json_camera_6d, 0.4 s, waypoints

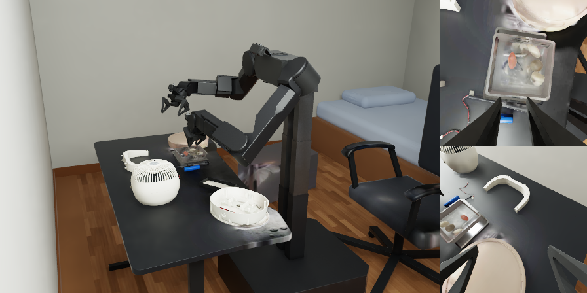R -250 -173 2305, -40 81 -43, -86 -18 47, 99. L -124 -11 2073, -21 68 70, 87 -19 45, 34. Camera 802, 0 -94 -34
{"right": {"position": [-0.250, -0.173, 2.305], "rotation": [-0.307, -0.559, -0.771, -0.861, -0.181, 0.474], "gripper": 0.099}, "left": {"position": [-0.124, -0.011, 2.073], "rotation": [-0.439, -0.704, 0.558, 0.874, -0.188, 0.449], "gripper": 0.034}}

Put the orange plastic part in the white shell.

{"right": {"position": [-0.250, -0.173, 2.305], "rotation": [-0.307, -0.558, -0.771, -0.861, -0.182, 0.475], "gripper": 0.099}, "left": {"position": [-0.147, -0.023, 2.117], "rotation": [-0.405, -0.709, 0.578, 0.889, -0.158, 0.429], "gripper": 0.035}}
